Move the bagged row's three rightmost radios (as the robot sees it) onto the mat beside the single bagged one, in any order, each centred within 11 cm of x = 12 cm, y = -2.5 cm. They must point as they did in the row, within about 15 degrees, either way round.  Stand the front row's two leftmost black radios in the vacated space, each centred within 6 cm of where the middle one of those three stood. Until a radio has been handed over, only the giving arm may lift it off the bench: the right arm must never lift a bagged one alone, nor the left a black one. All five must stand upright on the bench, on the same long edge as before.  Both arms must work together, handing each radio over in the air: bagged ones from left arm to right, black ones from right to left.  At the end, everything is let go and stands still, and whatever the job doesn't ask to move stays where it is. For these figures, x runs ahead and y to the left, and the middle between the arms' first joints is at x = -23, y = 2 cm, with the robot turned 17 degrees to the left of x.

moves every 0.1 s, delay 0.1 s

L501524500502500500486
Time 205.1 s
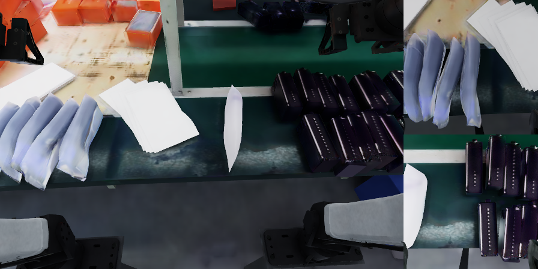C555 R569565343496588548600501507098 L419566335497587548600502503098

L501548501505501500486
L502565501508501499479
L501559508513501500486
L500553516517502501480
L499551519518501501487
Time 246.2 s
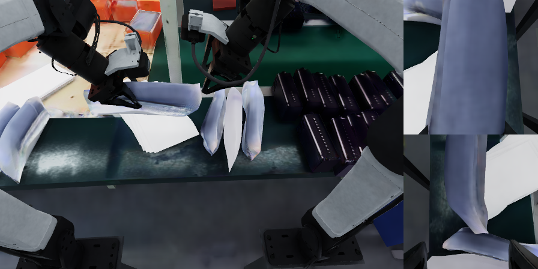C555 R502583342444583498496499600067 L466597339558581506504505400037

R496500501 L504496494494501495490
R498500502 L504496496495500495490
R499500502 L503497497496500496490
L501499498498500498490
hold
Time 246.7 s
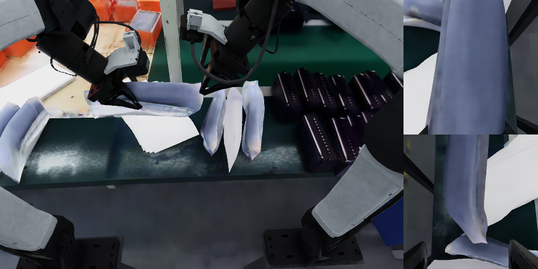C555 R500583342442581496494501600067 L467596338561579503504501400037

hold
hold
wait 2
R493511501
R485522501
R479531500
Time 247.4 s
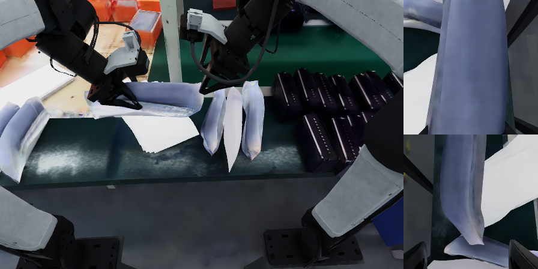C555 R500584342442581496494500600067 L467596338561579502503500400036

R476535498
R479529500500500499495
R483525503501501499495
R487521503501502499493
R489520501501502498495
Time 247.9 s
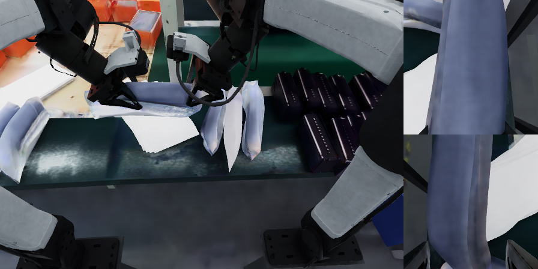C555 R493593342441580495493501600062 L467596338561579502503500400036

R492516499500501498460
R495512500500501498460
R498510500500501498460
R499510500500501497464
R499510500500501497464
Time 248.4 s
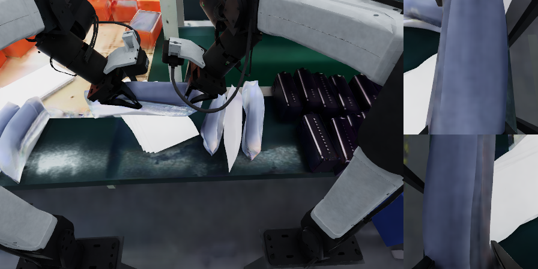C555 R491595342440580496494501600036 L467596338561579503504500400036

R499509500500501498464
R499509500 L501500498499500500521
R500508499500501497490 L501499498499500500521
R501507499499501497490 L502499498499500499519
R499497499 L500501497
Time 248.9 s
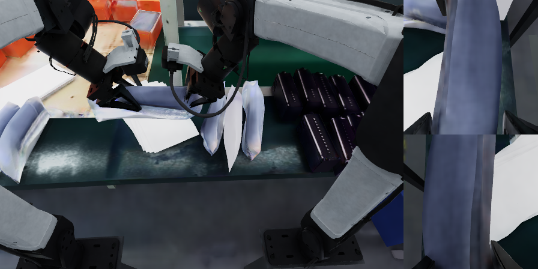C555 R491599342444583496495502600036 L467595339562578503504501400056

R497489499501499504490 L499503497
R497487499502499504490 L499503497
R497488499502498504490 L488490497
R497488499501498504490 L479476497
R497488499501499504490 L476464498
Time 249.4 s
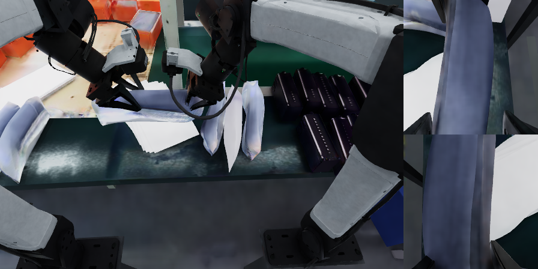C555 R492601342445584496496503600036 L467593338562578503504500400056

R497489499501499504490 L477462498
R514491498502512503490 L498478494497502500515
R530493498502525502490 L516493493495502499515
R544498496501535501490 L527503494494501498517
R551503503501542499490 L534504498496501497509
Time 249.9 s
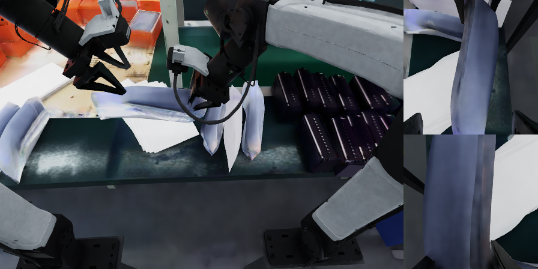C555 R496597338441581502506502600036 L464581338562578505504503400073

R551509509500545498490 L522504503498499498505
R551512511500547497490 L511505505499498498500
R552511512500548497490 L502506505498497499500
R554510513501549497490 L500507504
R556508514501549497490 L500506503
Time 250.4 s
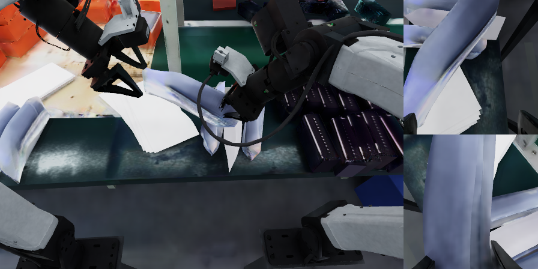C555 R515596335449581529553503585036 L471580338564577503503501400079

R557508514501550496490 L499507503
R559509513501550496490 L500506503
R561510509501550495490 L500504502
R564511507500550495490 L500503502
R565510506500551495490 L500502501
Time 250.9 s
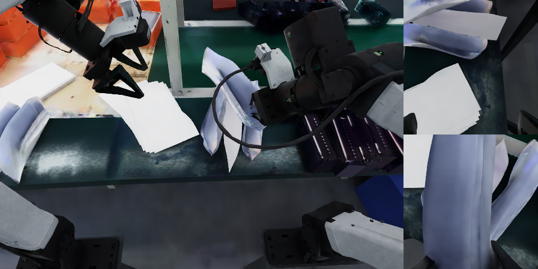C555 R533596334471581551589504545036 L472581338564577502503500400079

R561511506500547495490
R557512505500543494490
R542516505501531493490
R530519506502521493490
R521521507502513493490
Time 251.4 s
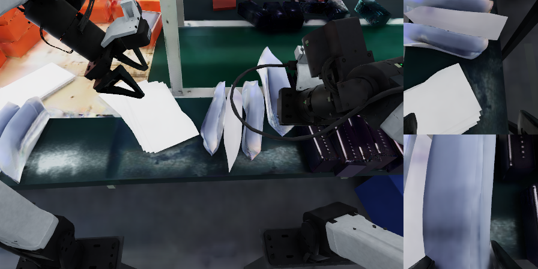C555 R549599333494583555600505503036 L472582338564577502504500400079

R516520510504510493490
R515527513505509494490
R514536514506508494490
R514544514506507494490
R513547515507507494490
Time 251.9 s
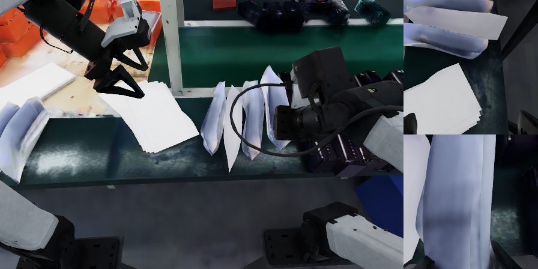C555 R550612331497586552600504499036 L472582338564577502504500400079

R511540517509507494490
R510533519509507494490
R508524520510507494490
R507518520510507494490
R507513518509506494490
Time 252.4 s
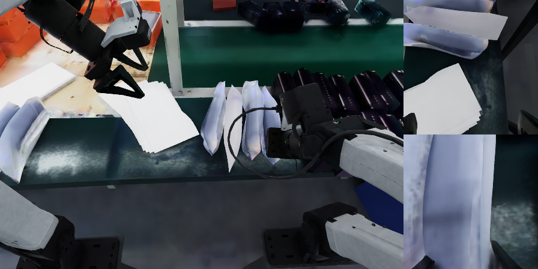C555 R551628331498586552600504497036 L472582338564577502504500400079

R507513513507506494490
R509511509505506494490
R510509506503506494490
R511508505502505494490
R511508504502505494490
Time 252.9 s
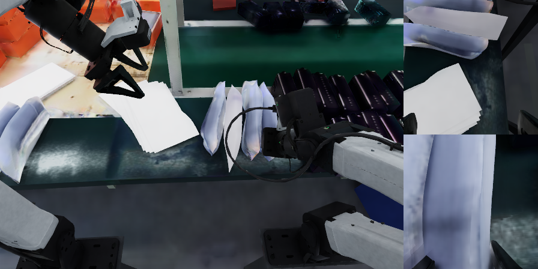C555 R549630334498583556600504497036 L472582338564577502504500400079

R511508504502505494490
R511508504502505494490
R511507503501505494490
R511505500501504494490
R510504498500504495490
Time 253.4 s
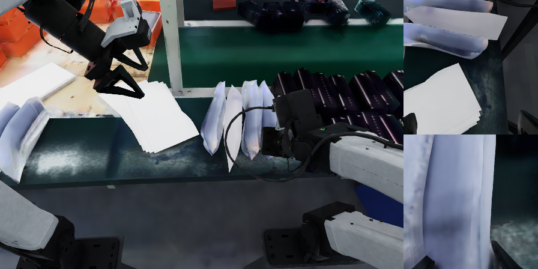C555 R550631335500582558600503495036 L472582338564577502504500400079

R509503497499503496490
R508502497498503496490
R506502497498502497490
R504502497
R503502497
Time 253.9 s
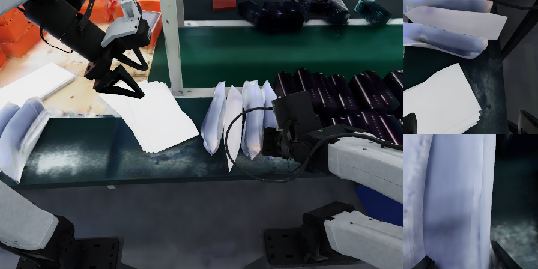C555 R551631336504581559600500493036 L472582338564577502504500400079

R502501497
R501501497
R501501497
R501501497
R501501497
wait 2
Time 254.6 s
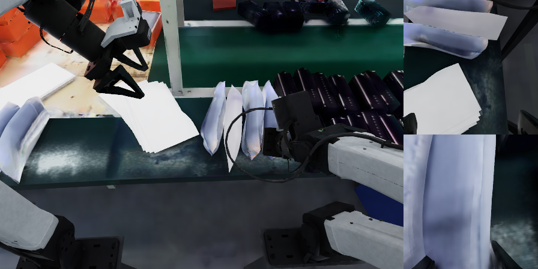C555 R552631336505581558600499492036 L472582338564577502504500400079

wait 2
R500503499
R500506499
R501506499500500500514
R502506499500500500511
R502486495499500500510
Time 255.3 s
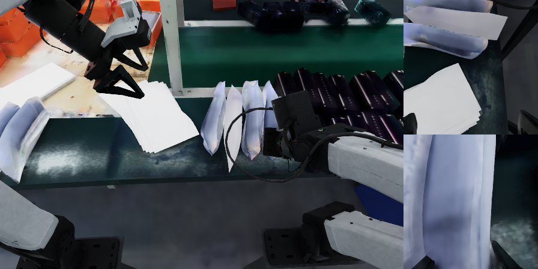C555 R553632335506582558600498492042 L472582338564577502504500400079

R497463496
R495443496502498503500
R494434497503498503500
R502442491501497503500
R509451486499496502500
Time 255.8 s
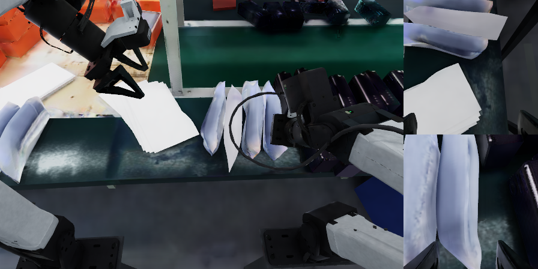C555 R554614333509580559599497489047 L472582338564577502504500400079

R530473483499495502512
R545490484501493502512
R550506485502489502515
R542514490504483502509
R523523499506478502508
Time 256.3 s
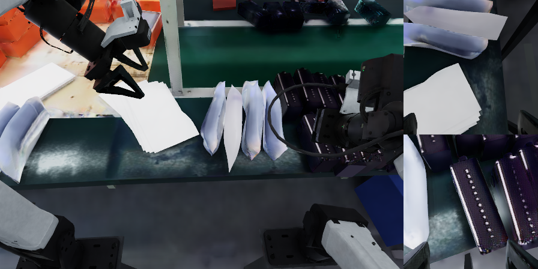C555 R577606324517581556597497475065 L472582338564577502504500400079

R508530509508476502500
R494531518510476500500
R492529522512480499500
R494512524514485497500
R497499524514489497500
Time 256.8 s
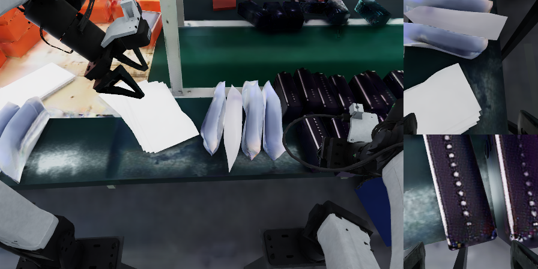C555 R582623319507585552599500486070 L472582338564577502504500400079

R500488524514491497500
R499488521513492498500
R497490518511492499500
R496491517510493500500
R497493514509494500500
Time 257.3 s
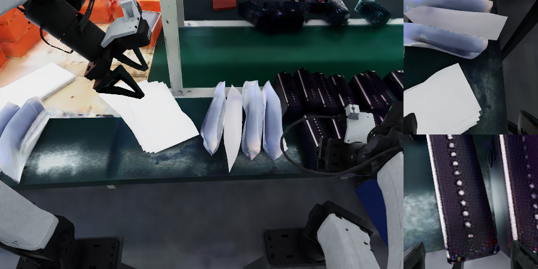C555 R582623322507582557599499490070 L472582338564577502504500400079

R497494511507495500500
R498496507505497500500
R499497505503498500500
R500498502
hold
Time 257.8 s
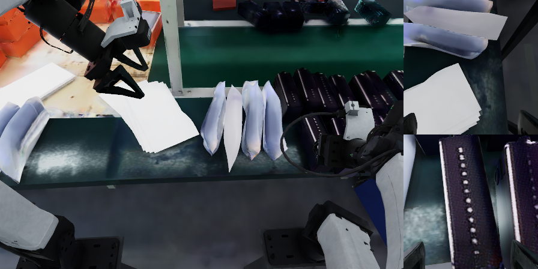C555 R581621325504578563600499495070 L472582338564577502504500400079

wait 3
R501503498
R501505497
R501512497
R500517498
R499519502
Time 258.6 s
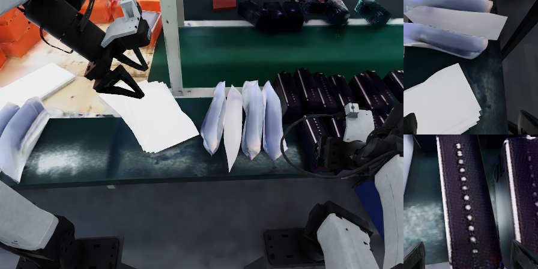C555 R581623324504578562600500495070 L472582338564577502504500400079

R499519505
R499517510
R499517512
R499516514
R499517514502502499500
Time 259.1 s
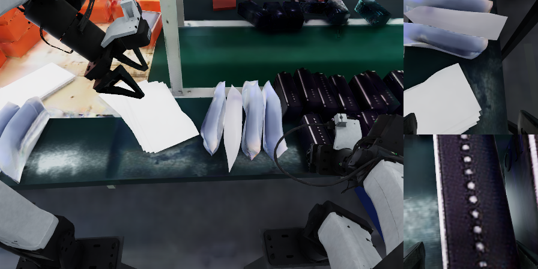C555 R580632325502579561600500496070 L472582338564577502504500400080

R500511510502503499500
R501504507502503499500
R502499504502503500500
R501497504
R501498502
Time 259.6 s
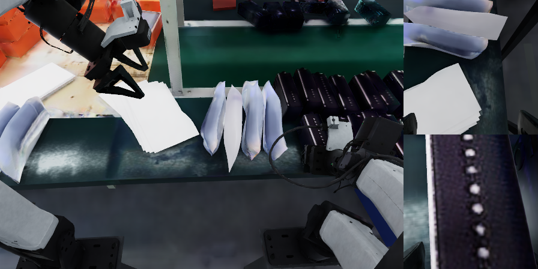C555 R580637327503579561600500495070 L472582338564577502504500400080

R500499502
hold
hold
R501500500500500499460
R501500500500500499460
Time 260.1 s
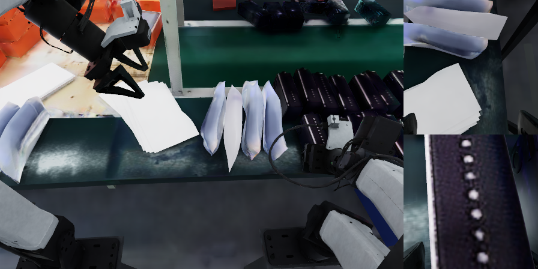C555 R580636328504578562600500494061 L472582338564577502504500400080

R498501499499499500460
R498501499500499500460
R498501499500499500460
R498501499499499501460
hold
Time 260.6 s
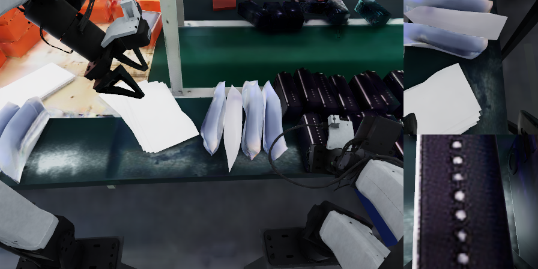C555 R580636328505578562600499493047 L472582338564577502504500400080

hold
R498480499
R497460499
R498441500
R500428505503500499490
R499428504503499499490
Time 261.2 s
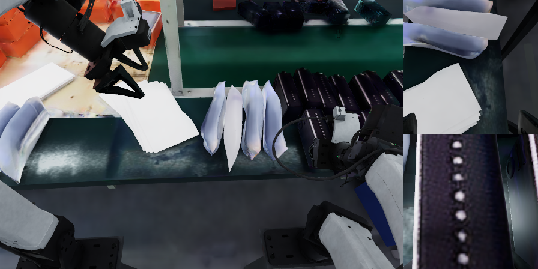C555 R579626327503580560600500494047 L472582338564577502504500400080

R495432501
R480440502500489500490
R466446505501480500490
R453464508501471500490
R446477510502466500490
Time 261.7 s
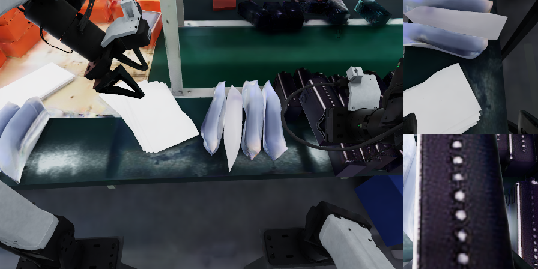C555 R572602329495579561600500508047 L472582338564577502504500400080

R442486512502463500490
R442485515504462500490
R443480519507461501490
R443478521509461502490
R441477522511460503490
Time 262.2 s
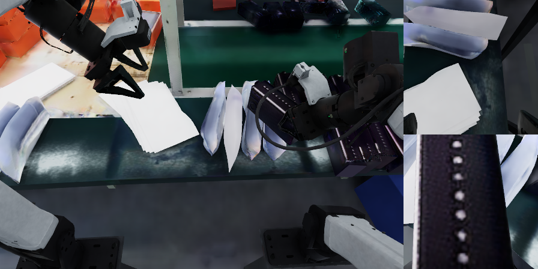C555 R549604331467584544584505554047 L472582338564577502504500400080

R439477523511460503490
R438477523511459504490
R437477523511459505490
R437478522510459507490
R436479520509459507490
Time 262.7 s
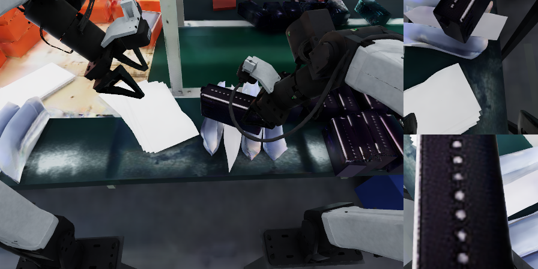C555 R525603336449583521546506589047 L472582338564577502504500400080

R436480517508458507490
R437481513506458507490
R457483506504469507490
R477486500503482507490
R493487495502491506490
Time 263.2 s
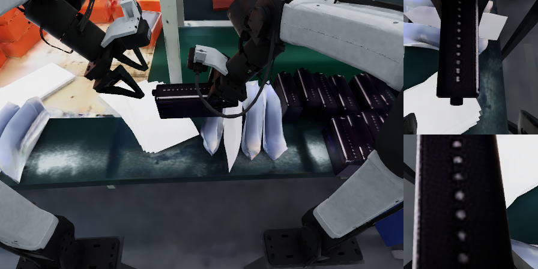C555 R503601343442581499501502600047 L472582338564577502504500400080

R496486496501495506490
R496486499501497506490
R496485500501498506490
R496486501502499505490
R496489501502499504490
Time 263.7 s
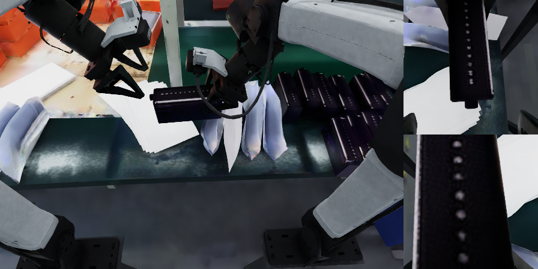C555 R502600341440580495495503600047 L472582338564577502504500400080

R498493500
R500495501
R500495501
R501496501
R501498501
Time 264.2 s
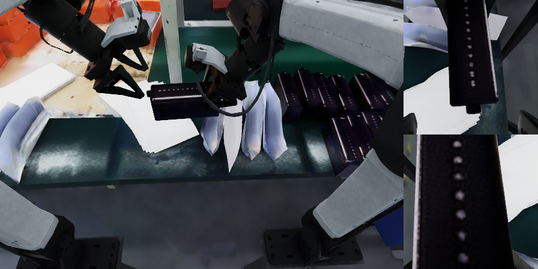C555 R501598341438578495494502600047 L472582338564577502504500400080

hold
hold
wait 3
L508510498
L516520496
L522528496
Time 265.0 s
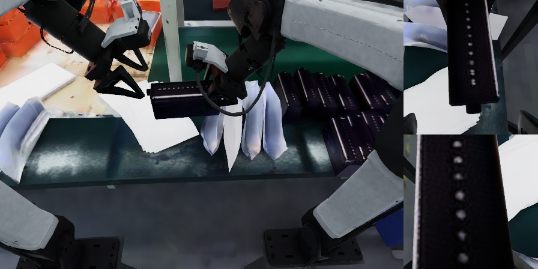C555 R501597341438578495494501600047 L472583338564577502504499400080

L526527497502499500500
L522518502505498500492
L517512504506498500492
L512508506506498501492
L510508504505498501500
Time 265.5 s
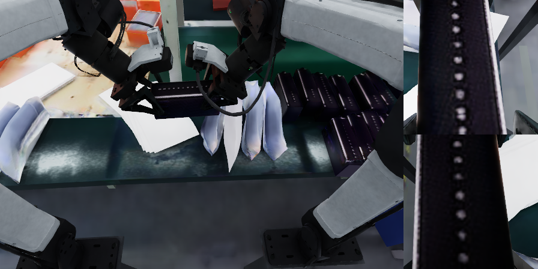C555 R501597341438578495494501600047 L480594337565576498503495400071

L507505502504499501460
L504502501504499501460
L501500501504499501460
L501500500503499501460
L501499499503499501460
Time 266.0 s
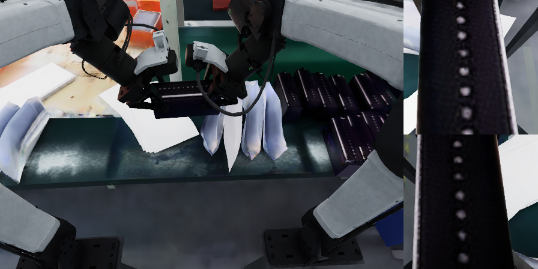C555 R501597342438578496494500600047 L482596338565576500504497400047

L501499499503499501460
R500501499499500500519
R500501499499501500519
R500501499498501500518
R501502499 L502496500
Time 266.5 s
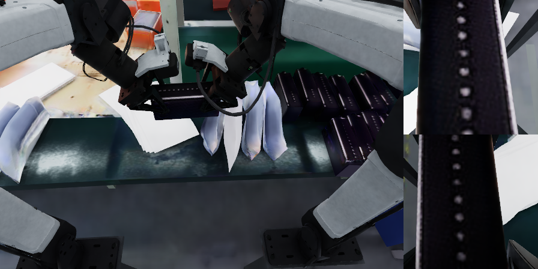C555 R501597342437578496493500600065 L482597337563578502506498400047

R502503498 L502494501
R502503498 L503494501
R516486499 L503495500
R529469500 L502495500
R546461499500507499500 L502496500
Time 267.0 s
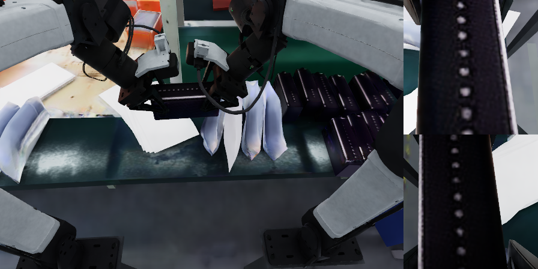C555 R503595342437578496495501600065 L482597337563578503506499400047

R555465492499513499500 L502497500
R559485483497523498500 L481502497499489499490
R559499480497530497500 L460507496499477499490
R557514479494535497500 L443510495499466499490
R558518487495539496500 L436510501500460500490
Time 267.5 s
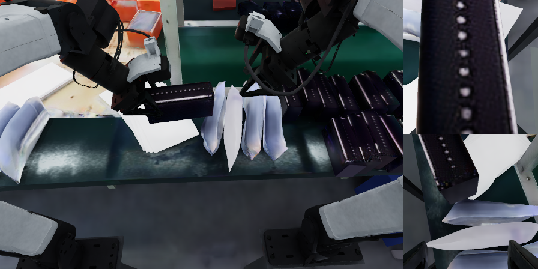C555 R525584340438577514523500597066 L476598335563577510517499402047

R559519494496541496500 L437512506501459501490
R560519496497542496500 L435515507500458502490
R560518496497542496500 L433517507500458502490
R561517495497542496500 L432516507500458502490
R562517494496542496500 L432516506500458503490
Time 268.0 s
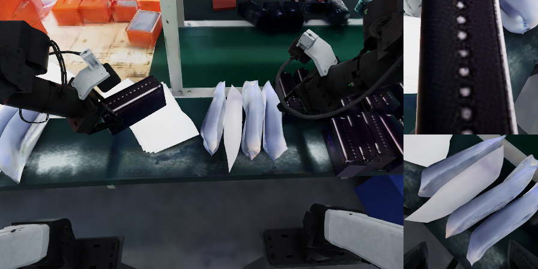C555 R549589335455579541570503571066 L451602332551576540564498423047

R563518493496542496500 L431515506500458503490
R564519493496542496500 L429515505500458503490
R564519492496542496500 L427515505500458503490
R569519491496540495500 L424515504501458504490
R574518489497537495500 L422515502501459504490
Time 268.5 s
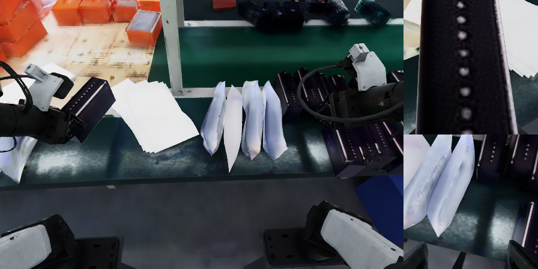C555 R573595330484582555597504523066 L427607331524577559594496467047

R571527489498526495500 L419516501501469505490
R563536491498514496500 L418516501501478505490
R540546496498503496500 L438527503501489505490
R521547502500496496500 L461533506502497505490
R508545505502494495500 L482521509504503506490
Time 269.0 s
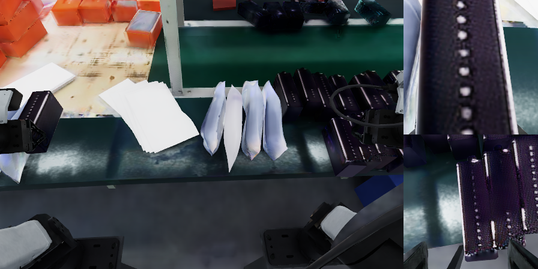C555 R596608324502585553599505489066 L401616329501579561600495504047

R507542507503495494500 L489511508504503505490
R507528507503496494500 L489501508504502505490
R508514507503497495500 L489500507503500504490
R508502507503497495500 L491502504502500503490
R506502505502498496500 L492503503
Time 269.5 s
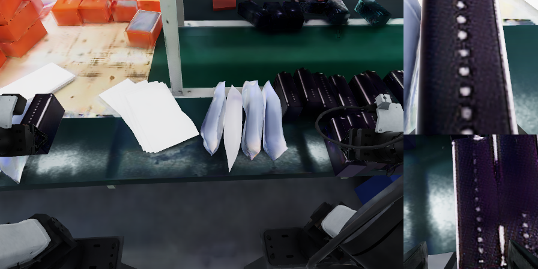C555 R596620325501584554600503493066 L399620331502578563600498500047

R503503502500498497500 L493503502
R502504501 L496503501
R501505500 L498502500
R500505499
R500503499
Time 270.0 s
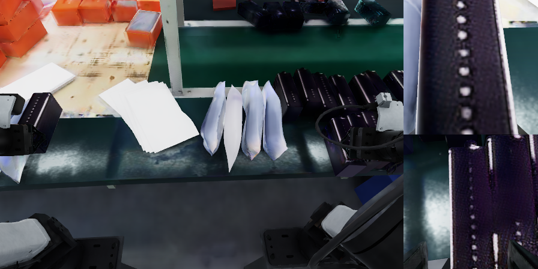C555 R597620326502583556600501494066 L397620331500577564600500500047

R501502499
R501501499
R501501499
hold
hold
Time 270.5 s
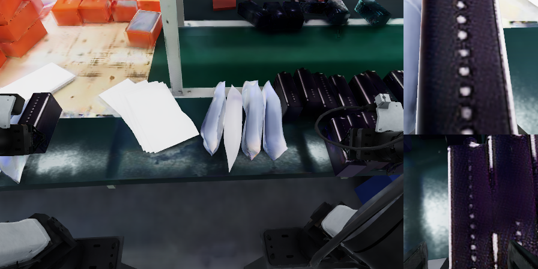C555 R598621326503583555600500495066 L397620331500577564600500500047

hold
hold
R499505499500499501500 L500514499
R498510498500498501500 L501528499
R497512498 L500531500
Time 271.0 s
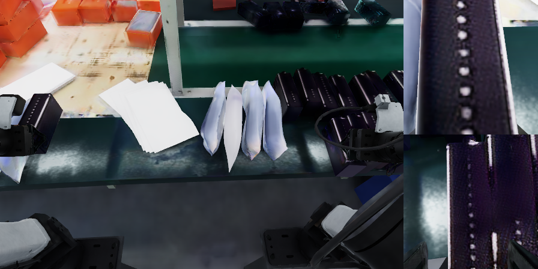C555 R597622326503584554600500495066 L398623331500577564600499500047

R497510500 L498525502
R498507502 L494512507503500504490
R498507503 L492508509504500505490
R492508502 L493507507504500504490
R487508500 L495507505503500503490
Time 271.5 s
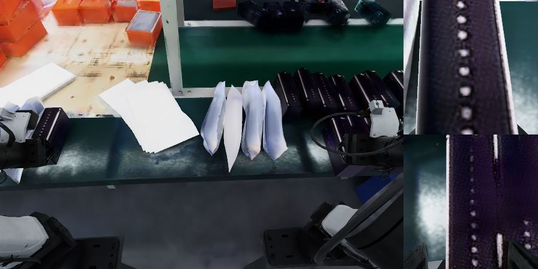C555 R597625326503583555600499496066 L398633330502578562600497500047

R481508498499500503500 L497504504
R477508497498500504500 L498502503
R475507496497501505500 L499501502
R474507496497501506500 L499501501
R478502496497501506500 L499500501
